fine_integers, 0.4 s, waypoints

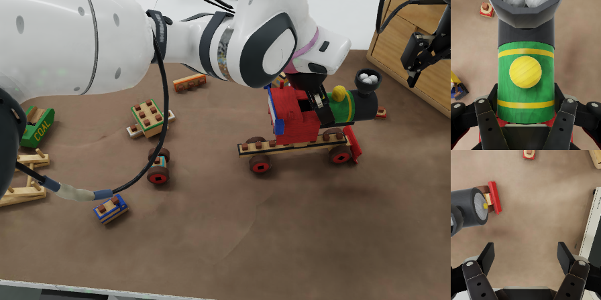R 519 -322 251, 0 -1 -100, 5 -100 1, 80. L 532 -143 156, 10 -42 -90, -98 -20 -2, 67. Camera -7 -2 703, 61 9 -79, 9 -100 -4
51858,-32226,25118,31309,858,-12,7990,53156,-14310,15605,21844,-17908,5133,6696

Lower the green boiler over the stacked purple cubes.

51850,-32220,25114,31294,837,-5,7971,53105,-14174,15425,21910,-17833,5069,2643
